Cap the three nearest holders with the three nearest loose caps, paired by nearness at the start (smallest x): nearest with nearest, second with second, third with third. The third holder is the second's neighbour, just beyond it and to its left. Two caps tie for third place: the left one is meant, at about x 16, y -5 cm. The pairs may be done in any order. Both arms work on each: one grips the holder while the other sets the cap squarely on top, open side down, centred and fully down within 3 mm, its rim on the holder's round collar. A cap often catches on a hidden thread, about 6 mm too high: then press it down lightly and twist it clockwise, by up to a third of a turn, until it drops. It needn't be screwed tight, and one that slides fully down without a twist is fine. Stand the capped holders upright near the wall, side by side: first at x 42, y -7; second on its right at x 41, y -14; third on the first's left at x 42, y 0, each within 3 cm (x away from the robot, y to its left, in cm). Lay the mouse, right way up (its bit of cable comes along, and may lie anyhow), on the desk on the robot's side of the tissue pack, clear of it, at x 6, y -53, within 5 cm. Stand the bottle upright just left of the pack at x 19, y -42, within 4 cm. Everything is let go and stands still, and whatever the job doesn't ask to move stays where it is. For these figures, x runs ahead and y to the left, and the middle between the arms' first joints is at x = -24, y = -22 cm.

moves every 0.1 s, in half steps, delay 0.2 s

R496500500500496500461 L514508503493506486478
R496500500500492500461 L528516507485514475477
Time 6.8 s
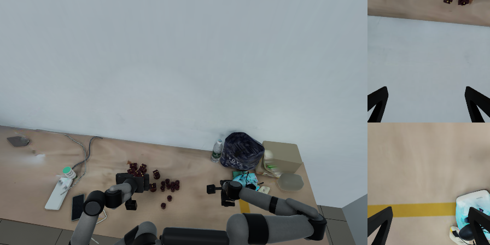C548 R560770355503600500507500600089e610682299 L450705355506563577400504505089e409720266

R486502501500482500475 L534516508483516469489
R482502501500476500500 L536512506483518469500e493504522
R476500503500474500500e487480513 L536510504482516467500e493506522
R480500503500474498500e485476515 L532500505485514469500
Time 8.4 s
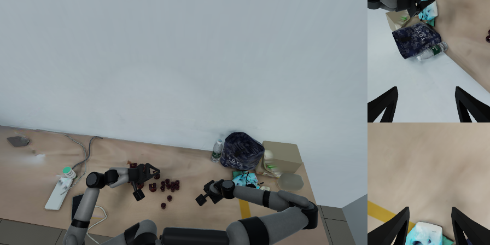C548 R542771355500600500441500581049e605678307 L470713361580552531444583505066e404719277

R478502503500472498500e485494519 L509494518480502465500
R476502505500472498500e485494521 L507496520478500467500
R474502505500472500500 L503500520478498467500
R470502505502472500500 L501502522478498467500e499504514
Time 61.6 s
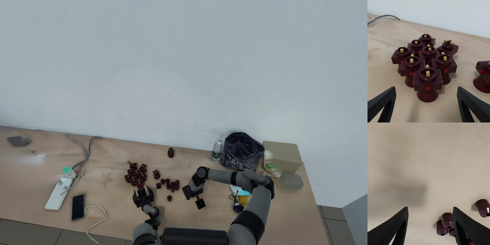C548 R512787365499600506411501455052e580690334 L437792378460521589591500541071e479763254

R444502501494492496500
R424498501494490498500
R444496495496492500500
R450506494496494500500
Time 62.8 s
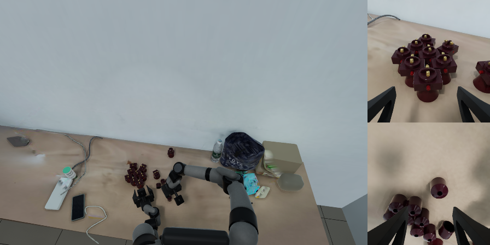C548 R485790368500600501415500448052e555700343 L437792378460521589591500541071e479763254

R492512496
R492510496
R492508496
R494508498
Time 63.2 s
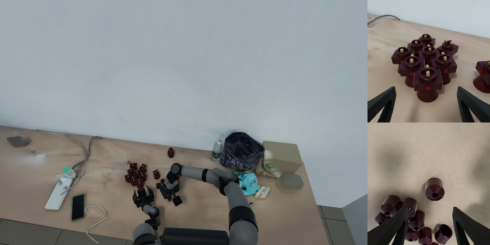C548 R482794368501600501415501447052e551702343 L437792378460521589591500541071e479763254

R494508496
R494506494
R496504494
R498502496
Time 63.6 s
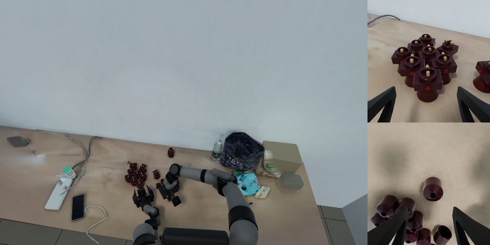C548 R481795368501600501415502447052e550704343 L437792378460521589591500541071e479763254

hold
R500500496
R500498496
R500500494
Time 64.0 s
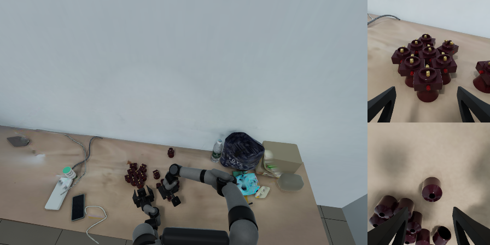C548 R481796368501600501415502447052e549704343 L437792378460521589591500541071e479763254

hold
hold
R502512498 L498508504
R502522496 L496516510
R502530496 L491530522500498500500
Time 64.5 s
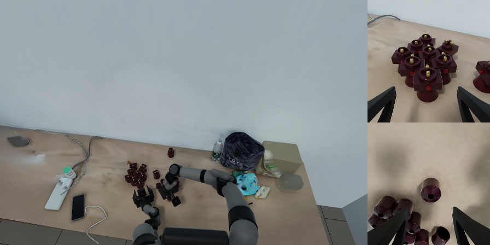C548 R481796368501600500416501446052e549704343 L437792378460521589591500541071e479764255

R500532496 L483540531
R502530496 L482530535
R502528494 L484514535
R500526496 L486500535
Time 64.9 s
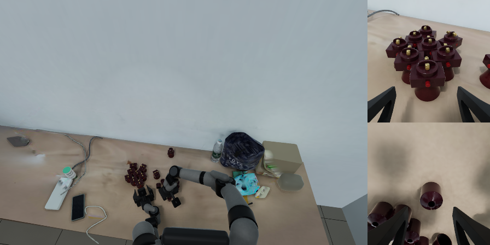C548 R481801368500600500415500447052e548707342 L435800381459522588591501542071e478765260

R500524496 L486498535
R500518496 L489502525
R500512496 L493500518
R500508498 L496498510
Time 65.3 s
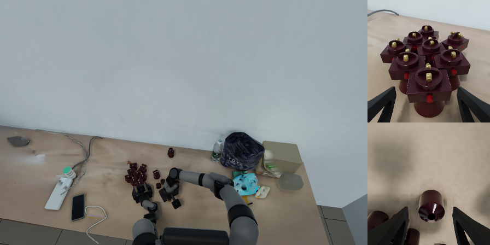C548 R481805367500600500416500447052e547710342 L432801387458521588591501542071e476766266

R502504498 L498498504
R502504498500498500460 L500500502502498498460
R502504500500500500460 L500500502502498498460
R502504500502500500464 L500500502500500500460
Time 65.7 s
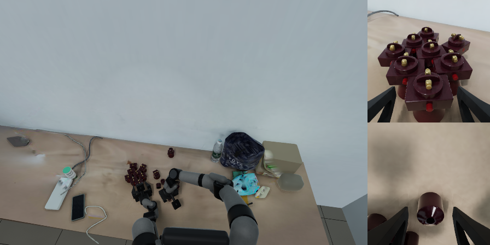C548 R481806367500600500416500446052e546710341 L431801389458521589591501542071e476767268

R502502498500500500473 L500498502500500500460
R504502500500500498473 L500500500500500500460
R502502500500500498473 L500498500500500500460
R502484498 L506488490
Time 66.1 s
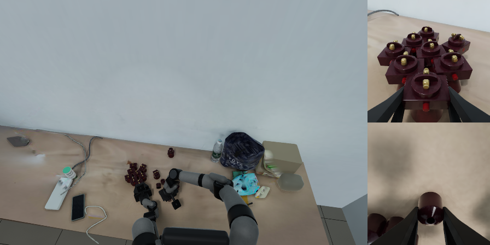C548 R481806367500600500416500446028e546710342 L431801389458521588590500543047e476767268

R502466498 L511478479
R500442502 L511454477
R505428512 L507444480
R507424512 L503430488
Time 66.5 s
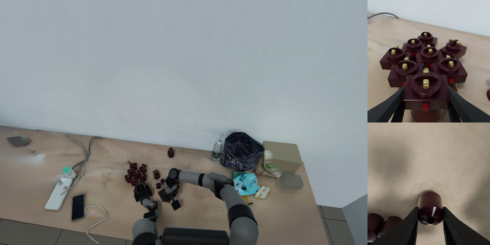C548 R480804365500600498416499445028e547709342 L432798388458520589591500542047e477766267

R505422514 L504428492
R503450516 L500458494
R503478514 L500488494
R502494506 L502508494
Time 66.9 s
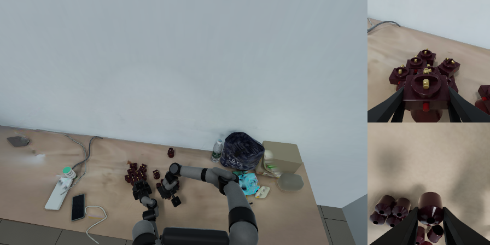C548 R481790365500600499416500445028e551701343 L433783386459520589591499543047e478766262

R502494506 L500508496
R502494506 L500506496
R500496502 L500506496
R498496502 L500502498
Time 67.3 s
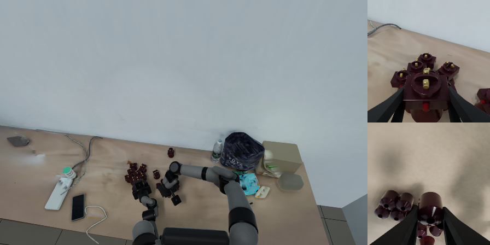C548 R481789366501600500416500445028e551699343 L433782386459520589590499543047e478765262

hold
hold
hold
hold
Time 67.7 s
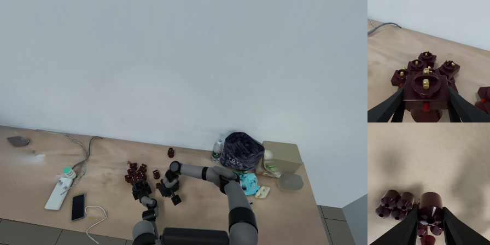C548 R481788367501600500416500446028e551699343 L433783385458521589590499543047e478765262

R500498498 L508500498500508500490
R500496498500498502490 L514500495500516500490
R500490500500494500490 L526500491500528500490
R502486502502492500490 L530496489502536500490e480490461
R500480500502488500490 L533498486502540498490e472488461
R500476498500486500490 L533498484502540498490
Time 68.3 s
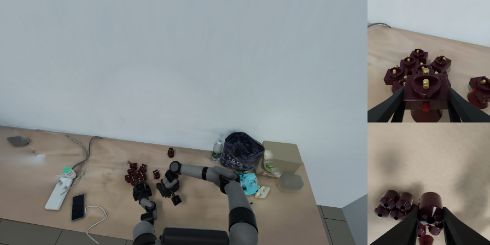C548 R481788366500600499417500445028e551699343 L436784384467521592594501533047e475765258

R502472500500486500490 L535494486502540500490
R498470498500484502490 L537492486502540500490
R498468496500482502490 L537492486502540500490
R502470500502484502490 L535492486502540498490e445486480
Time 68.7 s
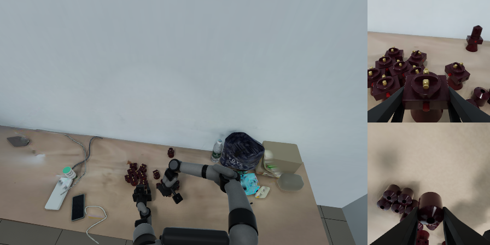C548 R481783365501600499422500437028e551695343 L443785381497522598600501503047e468762250

R502472500502484500490 L536494488502542498490e441484487
R502474500500484500490 L535496486502542500490
R500476498500484500490 L535500484500540500490
R500476498500484502490 L535496484500540500490
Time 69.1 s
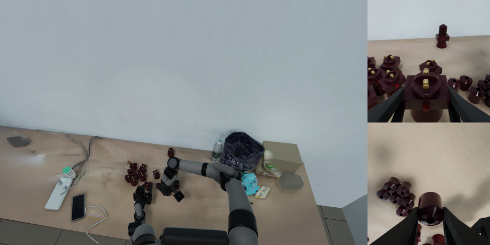C548 R481777365501600500429500430028e551692343 L450783379522521595597501478047e459760247

R498478496500482502490 L535496486500540498490
R500480496500482500490 L533496486502540498490
R502484496502484500490 L531492487502540500490
R498484496500484500490 L531492487502540500490
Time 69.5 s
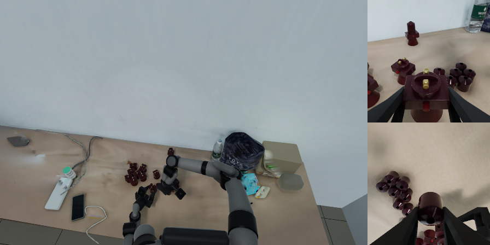C548 R481773364500600500437500422028e551690344 L457784375547522585587500451047e451757246

R498486496500482500490 L532492489502540498490
R502488500500484500490 L532492489502540498490
R498490494500484502490 L531492487502540500490
R498494492498484502490 L533490486502540498490
